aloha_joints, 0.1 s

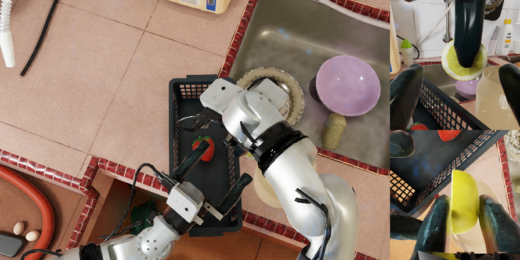R joints -124 -30 115 35 83 74 54, 313 -77 162, 1 2 -100, 76 -65 -1, 22. L joints -30 38 -65 -26 -33 -10 31, 278 -39 154, 77 -63 15, -63 -77 0, 71. Camera 76 5 922, 32 1 -95, 2 -100 0
[-0.527, 0.668, -1.135, -0.448, -0.574, -0.178, 0.545, 0.97, -2.156, -0.527, 2.010, 0.606, 1.451, 1.294, 0.949, 0.31]

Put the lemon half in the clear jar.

[-0.417, 0.812, -1.125, -0.552, -0.627, -0.293, 0.502, 0.99, -2.160, -0.616, 2.062, 0.549, 1.390, 1.223, 1.010, 0.16]
